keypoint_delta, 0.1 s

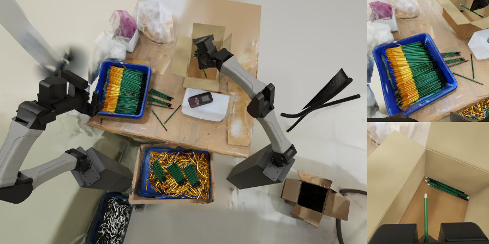R 106 876 665, -18 71 68, 96 -4 28, 4. L -360 735 367, 39 66 64, 86 0 -52, 73. Camera 1000, 1 93 36, 100 -1 0

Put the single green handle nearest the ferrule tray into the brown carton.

R497529516508497506500498502 L500500500504500498496499502
